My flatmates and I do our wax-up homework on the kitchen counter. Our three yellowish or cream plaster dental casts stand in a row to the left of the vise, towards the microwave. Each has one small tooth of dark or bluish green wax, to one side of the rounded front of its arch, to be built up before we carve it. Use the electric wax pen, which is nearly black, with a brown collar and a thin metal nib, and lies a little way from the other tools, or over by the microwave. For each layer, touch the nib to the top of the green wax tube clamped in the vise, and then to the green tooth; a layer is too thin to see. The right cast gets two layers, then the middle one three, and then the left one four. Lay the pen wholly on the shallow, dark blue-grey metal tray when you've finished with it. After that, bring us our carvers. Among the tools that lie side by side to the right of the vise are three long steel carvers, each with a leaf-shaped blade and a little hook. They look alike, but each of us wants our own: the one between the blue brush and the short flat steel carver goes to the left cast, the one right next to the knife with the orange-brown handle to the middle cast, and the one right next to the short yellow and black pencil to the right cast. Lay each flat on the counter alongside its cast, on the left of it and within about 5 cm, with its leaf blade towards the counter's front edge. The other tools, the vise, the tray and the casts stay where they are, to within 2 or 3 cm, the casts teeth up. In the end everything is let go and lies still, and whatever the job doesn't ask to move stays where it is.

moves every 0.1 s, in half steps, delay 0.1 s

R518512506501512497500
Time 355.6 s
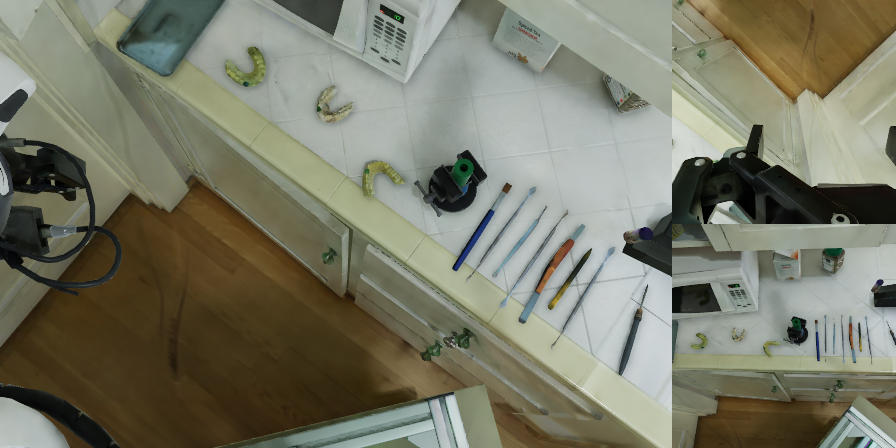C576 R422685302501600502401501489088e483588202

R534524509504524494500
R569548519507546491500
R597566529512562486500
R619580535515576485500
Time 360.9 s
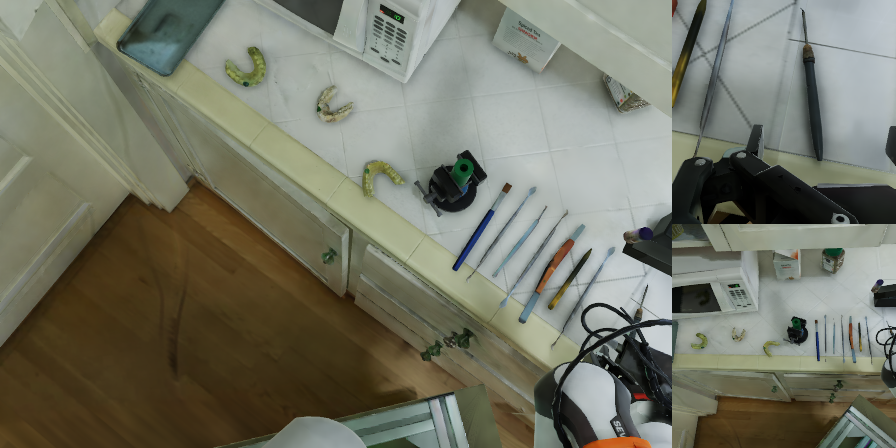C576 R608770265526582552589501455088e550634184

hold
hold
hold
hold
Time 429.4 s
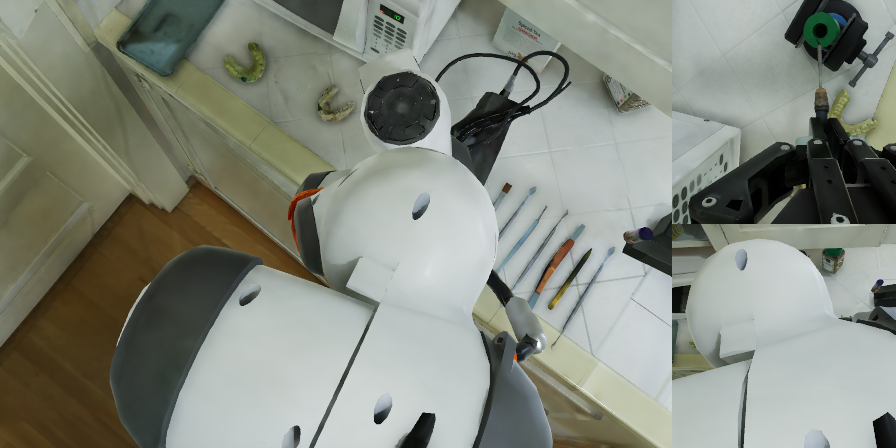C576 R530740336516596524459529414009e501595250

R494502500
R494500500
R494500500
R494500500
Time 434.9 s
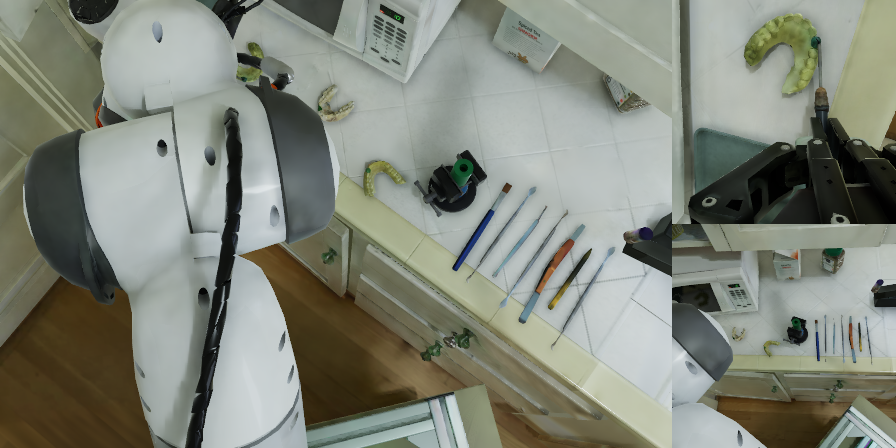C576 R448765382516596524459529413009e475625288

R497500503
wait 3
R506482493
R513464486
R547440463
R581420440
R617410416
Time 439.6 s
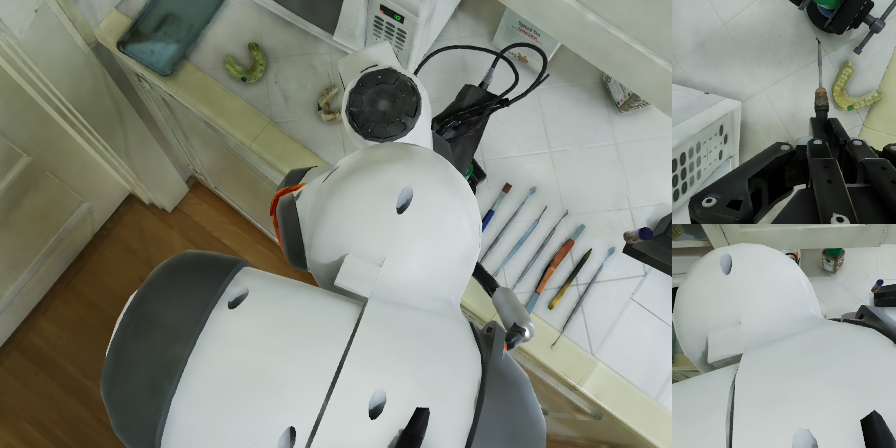C576 R515739342512595528460530414009e497595252

R376510582496504495491
R375518594496504495491
R378528601496506495491
R382534606496506495491
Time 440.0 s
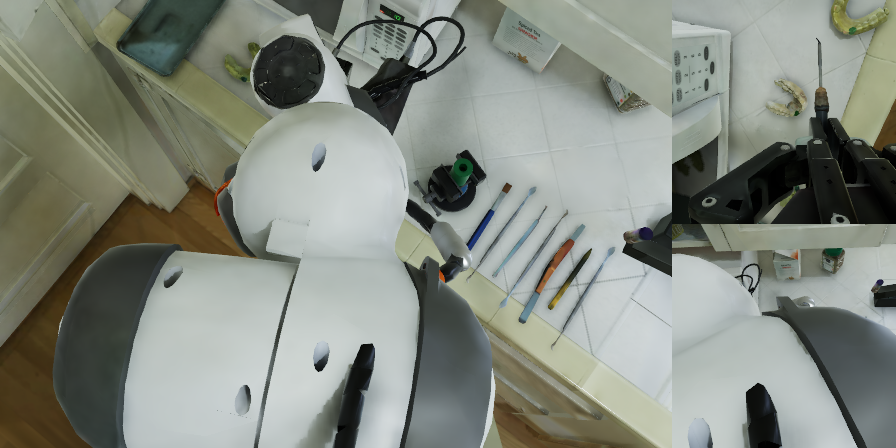C576 R491740353511596527460529413009e492598259

R383538608497506493491
R383538610497504493491
R382544612497504493491
R383548614498504494491
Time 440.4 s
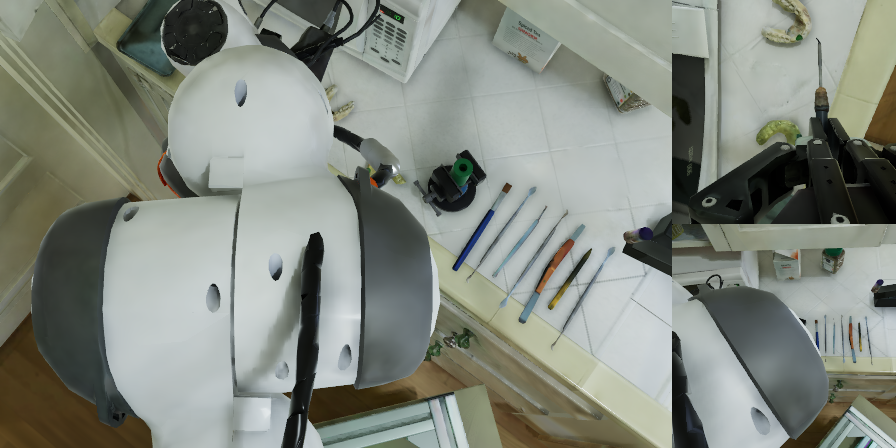C576 R471744363511596527460529413009e486604268

R390558609500504494491
R398564604500506494491
R426568587499506492491
R451566575499506492491
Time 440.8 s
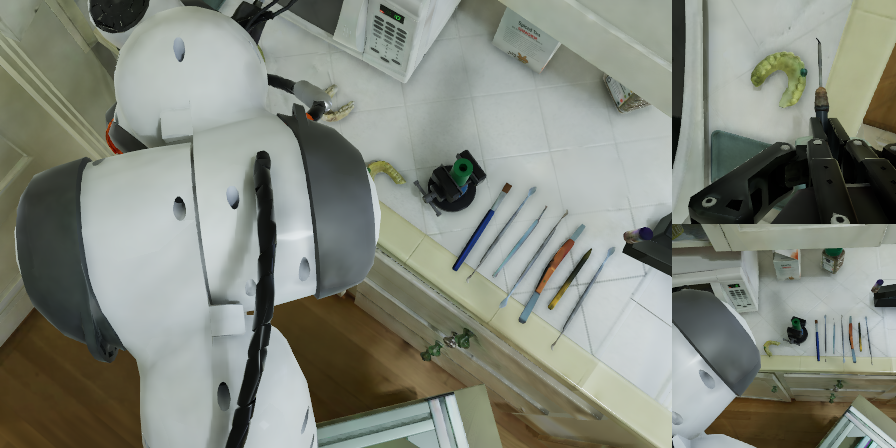C576 R451752374510596526460528413009e480613279

R480558561499504492491
R500550552499504492491
R515538541501504491491
R522528532501506491491
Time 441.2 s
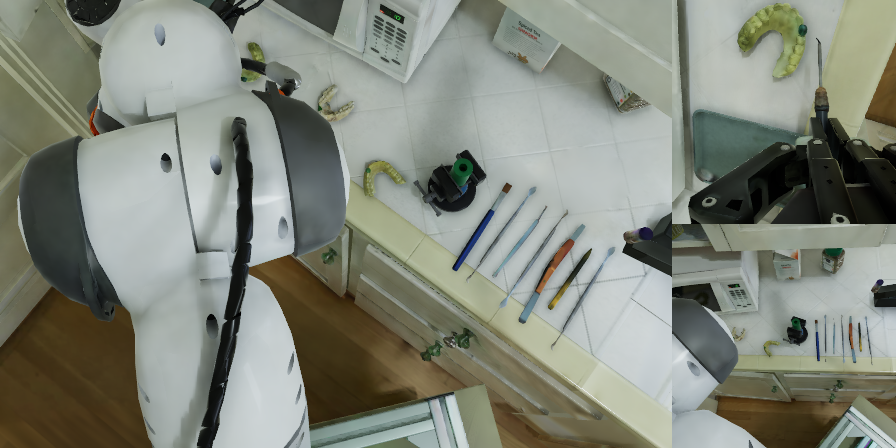C576 R445761379510596526459527413009e476622285

R522516527501506491491
R521506524501504493491
R522500521501504493491
R522498521501504493491
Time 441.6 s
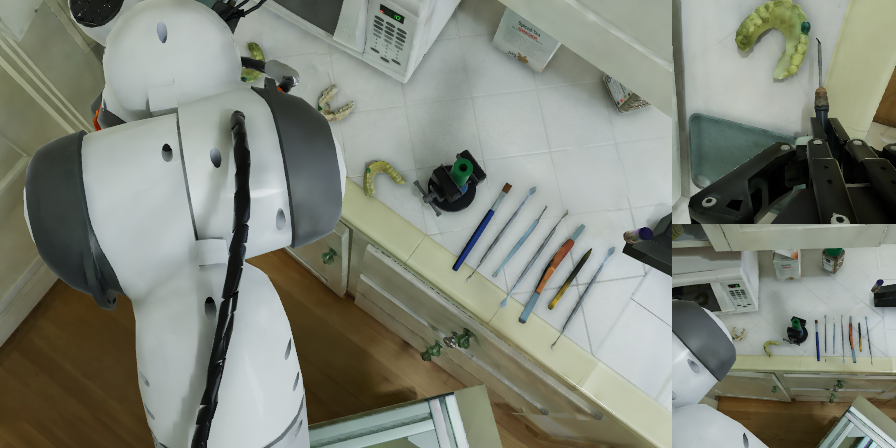C576 R445763380511596526459528413009e476624287

R523498519501504493491
R521498519501504493491
R519500514500502494491
R513500510
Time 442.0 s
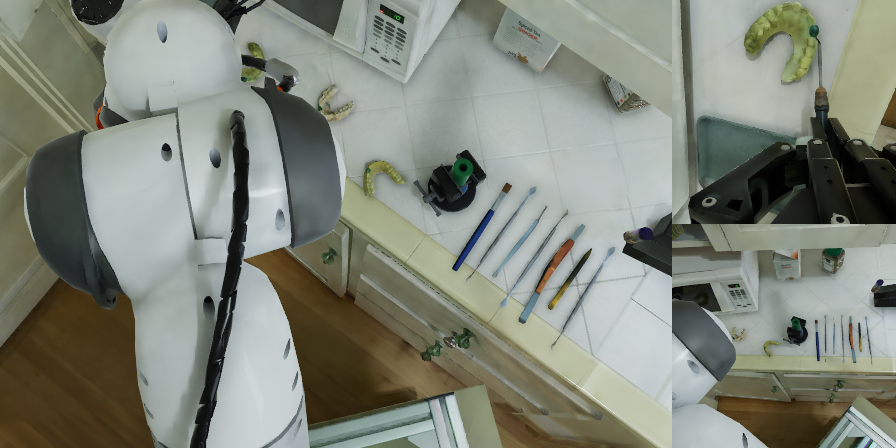C576 R447762382513596526459529414009e476624287

R506502504e489502500
Re491500499
hold
R497500497
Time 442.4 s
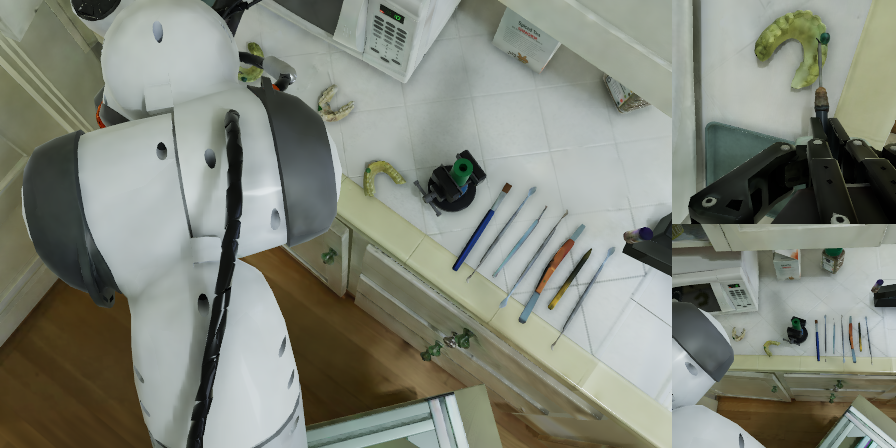C576 R448762383515595526459530414009e475625287

hold
hold
hold
hold
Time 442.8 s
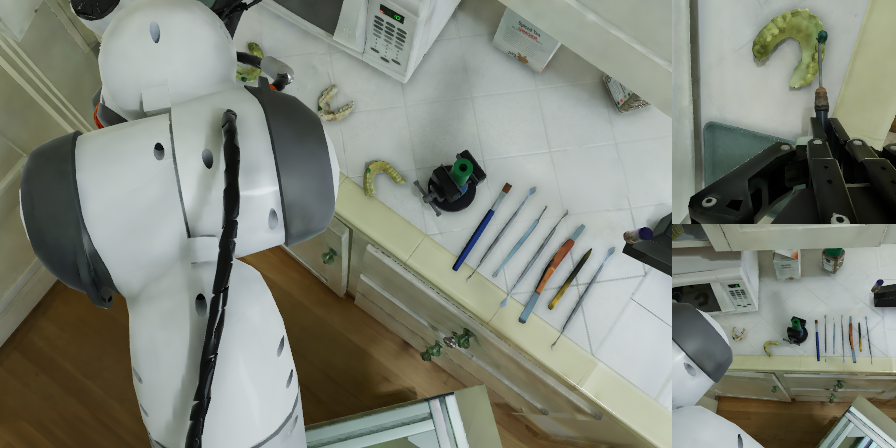C576 R448763383514596526458529414009e475625287

R499502498
R498506496
R498510496
R498514496
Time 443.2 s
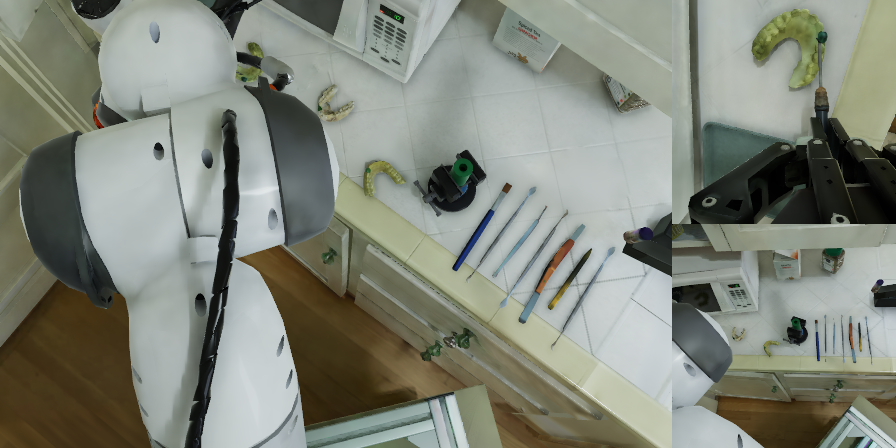C576 R448763382514596525459529414009e475625287

R499514498
R497514499
R496510502
R495506504
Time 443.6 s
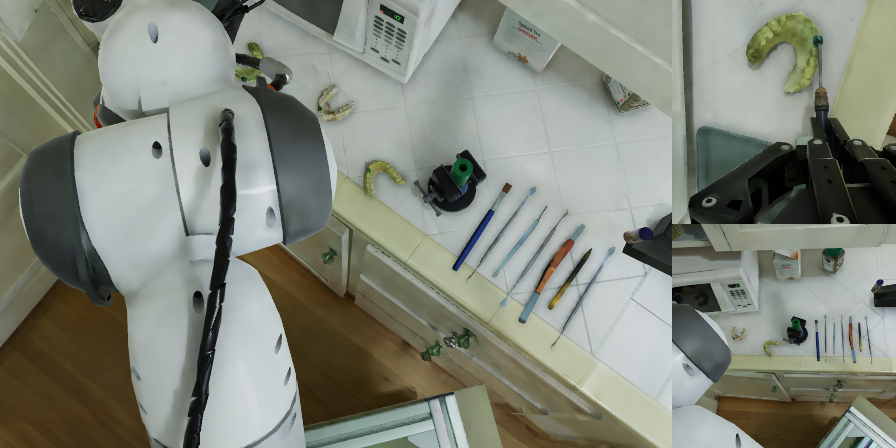C576 R448765382515596525459528413009e474625287

R495504504
R496502506
R496502506
R495502504
R495502504
R497502503
R497502503
hold
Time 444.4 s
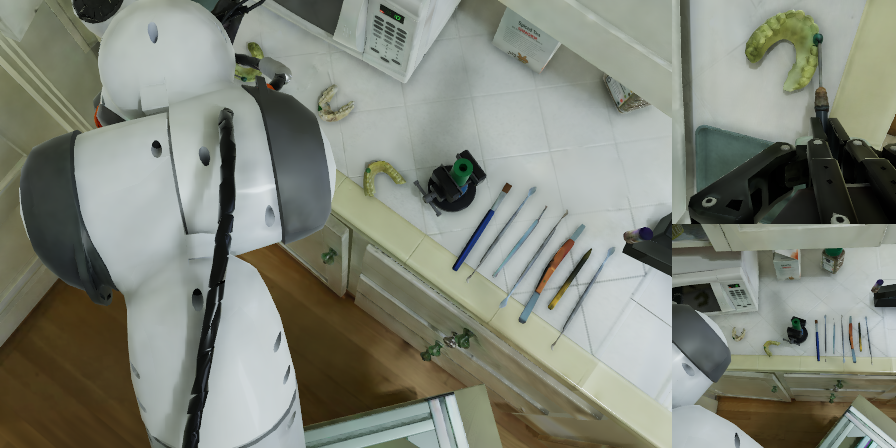C576 R448765382514596525459529413009e474626288

hold
R500504500
R500504500
R500504500
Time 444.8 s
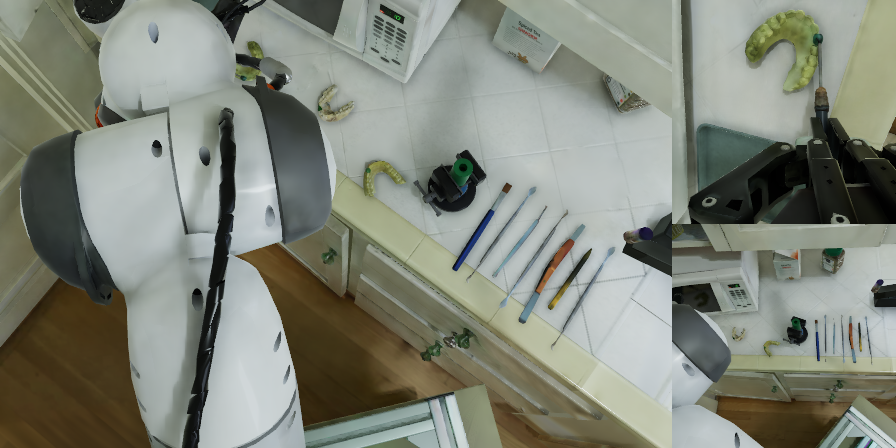C576 R448765382514596526459529413009e474626288

R500504500
R500504500
hold
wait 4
R508480492
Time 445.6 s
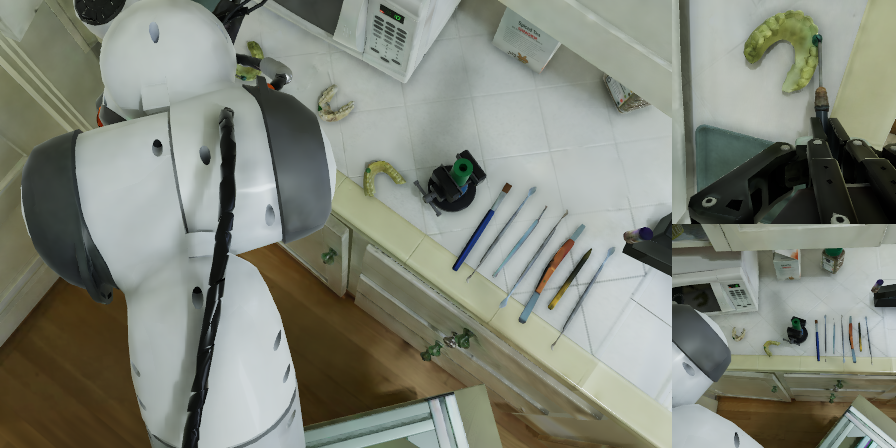C576 R448765382514596526459529414009e474626288

R515462483
R551438461
R585416438
R623402416
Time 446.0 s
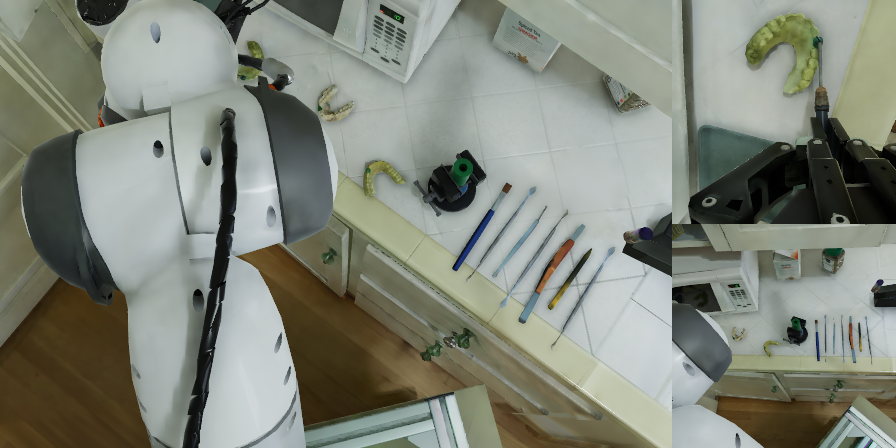C576 R451763381513596526458529414009e476623286

R646396399
R659402388
R658410381
R655416378
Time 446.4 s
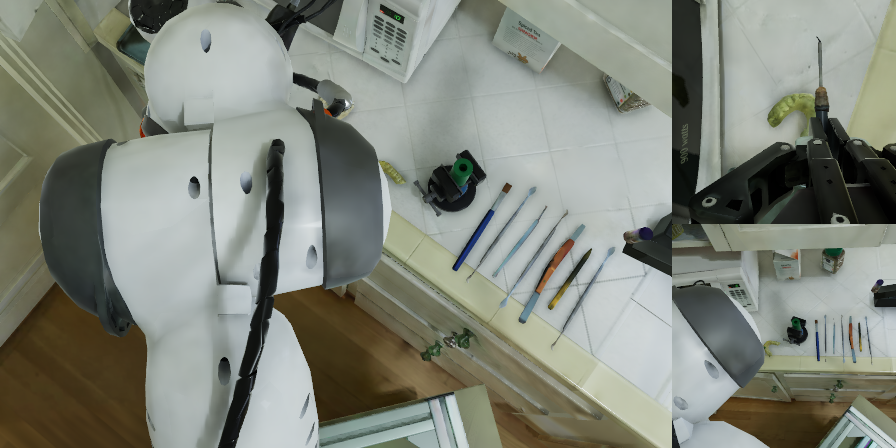C576 R475752370513596526456529415009e486610275

R651422380
R648424381499494498491
R647426384
R643428386
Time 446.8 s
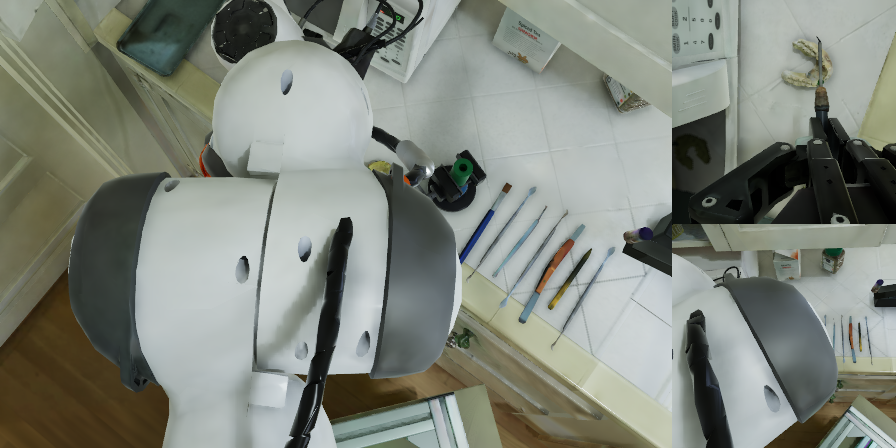C576 R496745359513595527457530415009e493602265

R641430386
R629438394
R619444400498496501491
R592462414
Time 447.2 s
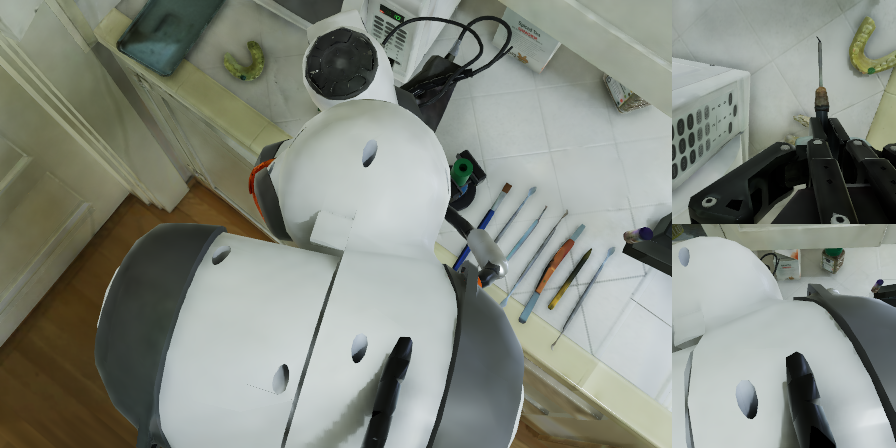C576 R520738346512596527456529415009e499596254

R572476424
R546496439499494498491
R528510453499494498491
R514514466
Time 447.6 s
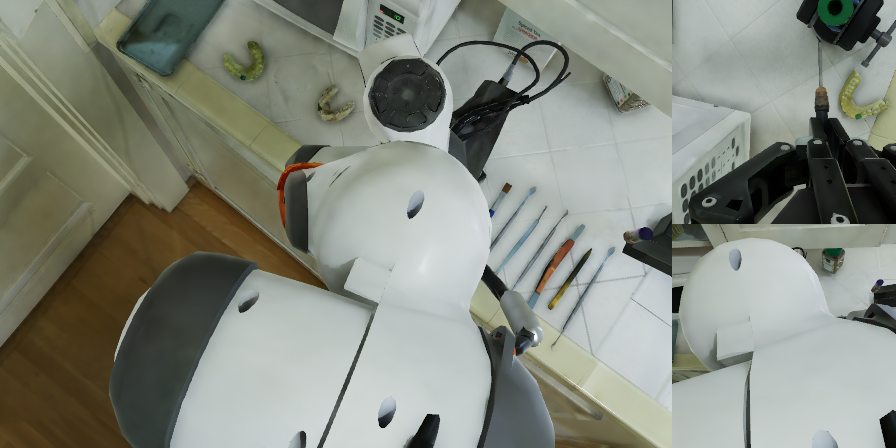C576 R528738339512596527456529415009e501595250

R507514475499494498491
R503512481498494496491
R500508485498494496491
R497502488
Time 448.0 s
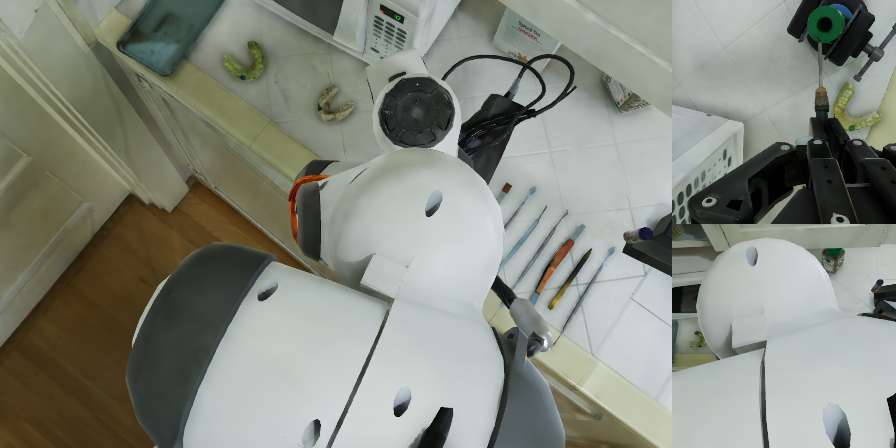C576 R530741338512595527458530414009e502595251

R495500489
R495500489
R495498489
R495498489
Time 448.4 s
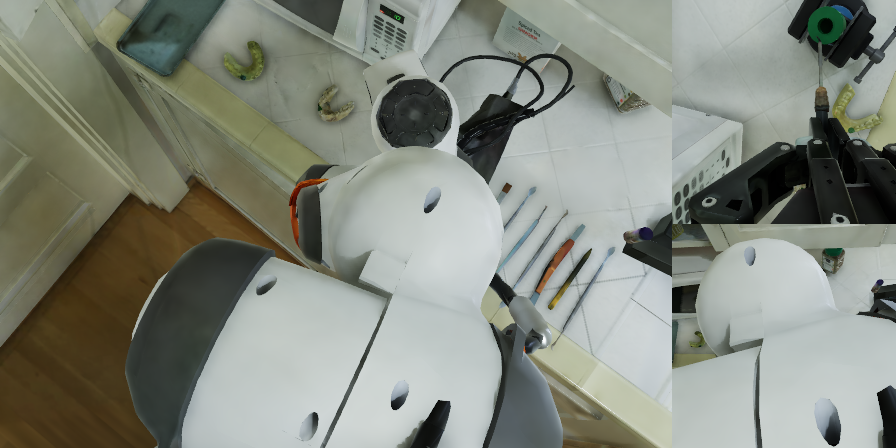C576 R529741338513595527458530414009e502595251

R495498489
R495498489
R495498489
R496498491
R496498491
R498498490
R499498492
R500498496
